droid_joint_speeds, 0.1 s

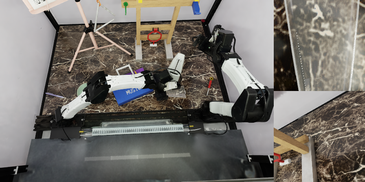R joints 1 68 46 -10 -10 28, 379 -378 198, 84 15 -52, -15 -86 -49, 95. L joints -73 146 123 -38 7 14, 149 -187 15, 1 -50 -87, -100 -1 -1, 74. Camera -189 -3 878, 38 -1 -92, -4 -100 -1

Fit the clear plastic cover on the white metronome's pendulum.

[0.00, 0.00, 0.00, 0.00, 0.00, 0.00, 0.00, 0.01, -0.01, -0.01, 0.00, 0.01, 0.00, 0.65]
